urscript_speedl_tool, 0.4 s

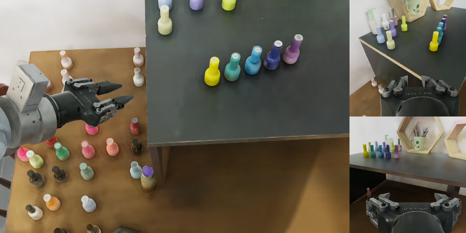R 445 688 226, -40 28 87, 91 -1 42, 102. L -96 639 386, 59 58 57, 69 2 -73, 33. Camera 986, 0 89 46, 100 0 0

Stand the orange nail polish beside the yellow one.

speedl(in_tool([0.000, 0.000, 0.000, 0.00, 0.00, 0.00]), a=5) # right
rq_move(0) # right
speedl(in_tool([-0.232, -0.129, -0.089, -0.15, 0.01, 0.12]), a=5) # left
rq_move(172) # left
